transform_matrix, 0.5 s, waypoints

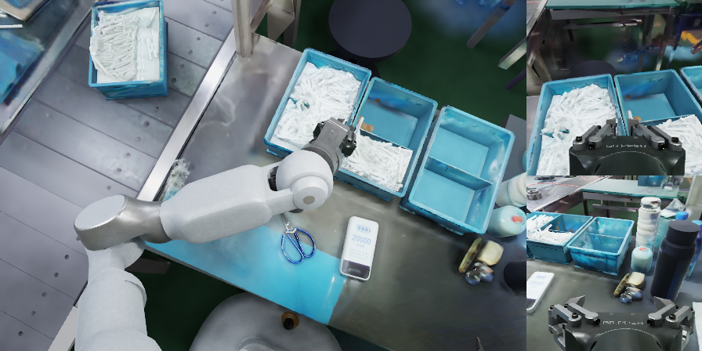R 308 -328 174, 80 25 -55, 29 -96 -2, 102. L 604 123 164, 75 -11 -65, -15 -99 0, 18. Camera 207 144 990, 24 11 -97, 44 -90 0
right matrix: 0.532 0.291 0.795 0.308 0.143 -0.957 0.254 -0.328 0.835 -0.022 -0.550 0.174; gripper: 0.102
left matrix: 0.646 -0.145 0.750 0.604 -0.094 -0.989 -0.111 0.123 0.758 0.001 -0.653 0.164; gripper: 0.018

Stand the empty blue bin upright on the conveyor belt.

left matrix: 0.692 -0.047 0.720 0.594 -0.032 -0.999 -0.034 -0.016 0.721 0.001 -0.693 0.155
